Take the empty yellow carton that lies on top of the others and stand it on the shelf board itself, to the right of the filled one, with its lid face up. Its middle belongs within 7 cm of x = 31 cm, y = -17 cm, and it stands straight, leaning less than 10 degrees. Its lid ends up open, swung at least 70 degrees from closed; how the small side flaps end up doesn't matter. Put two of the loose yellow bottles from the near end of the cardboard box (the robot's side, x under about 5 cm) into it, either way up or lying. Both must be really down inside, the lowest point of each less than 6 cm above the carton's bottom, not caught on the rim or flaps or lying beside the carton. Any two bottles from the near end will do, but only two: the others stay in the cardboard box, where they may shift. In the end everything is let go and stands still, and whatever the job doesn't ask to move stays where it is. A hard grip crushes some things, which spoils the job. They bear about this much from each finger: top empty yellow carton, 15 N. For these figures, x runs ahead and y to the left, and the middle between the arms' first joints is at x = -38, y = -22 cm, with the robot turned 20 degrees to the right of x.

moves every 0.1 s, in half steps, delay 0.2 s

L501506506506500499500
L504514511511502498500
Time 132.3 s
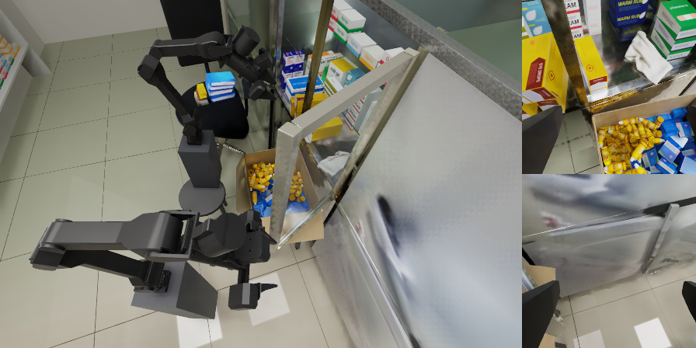C556 R512636283577564499499499400086 L517637434578563496497498400086

L506522523521502495500
L507530530532504493500
L510536536538504492494
L510536536538504490494
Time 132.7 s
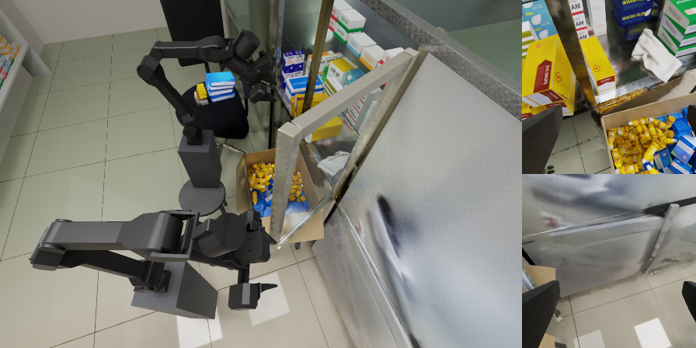C556 R512636283577564499499499400086 L518641437579561503495511401086

L510536538538504490500
L510534536538504490500
L510534536538504490495
L510534536538504490495
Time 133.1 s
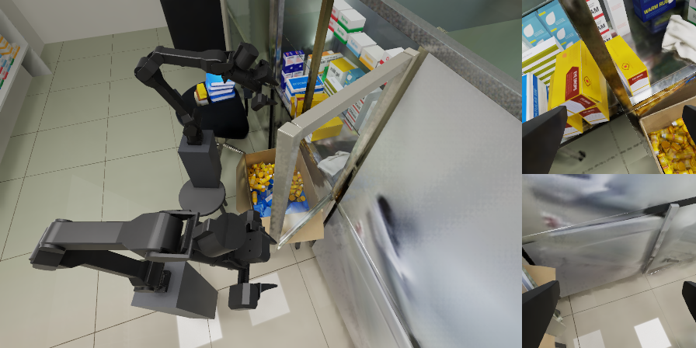C556 R512636283577564499499499400086 L520649445583553515493537407080

L508536536538506492495
L511534534538504492500
L511536534540504492500
L509534534540504490500
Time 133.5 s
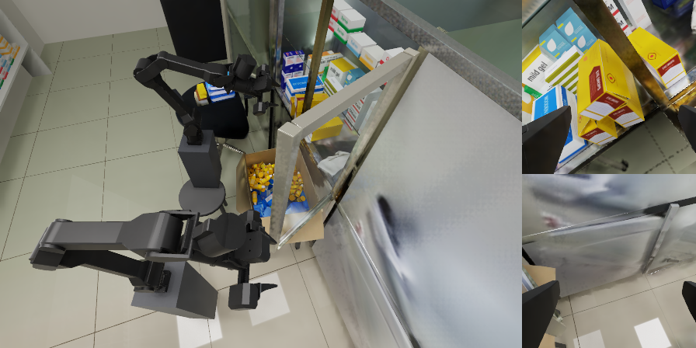C556 R512636283577564499499499400086 L522656452587543524493560420074

L508536536538504490495
L511536534538504492495
L510534536538504492500
L509534534538506492500
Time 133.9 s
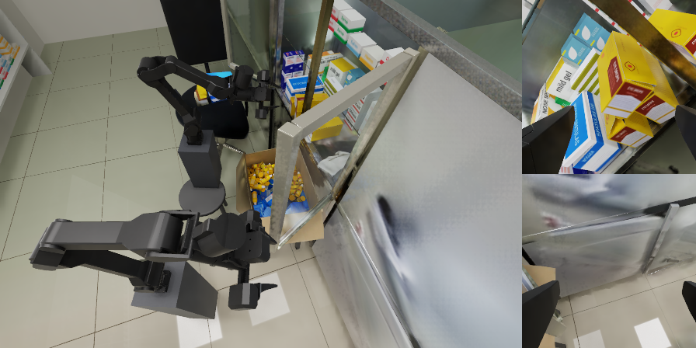C556 R512636283577564499499499400086 L524663459590530531495579439066

L508536536538506490496
L511538534540506490500
L516542535536504492495
L523548534529502495500
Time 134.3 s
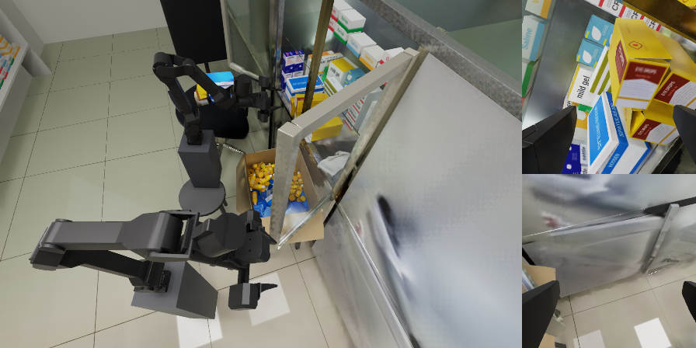C556 R512636283577564499499499400086 L526671466593515533498592462061

L527544523517502497500
L528532513506502499500
L518516503
L506506501
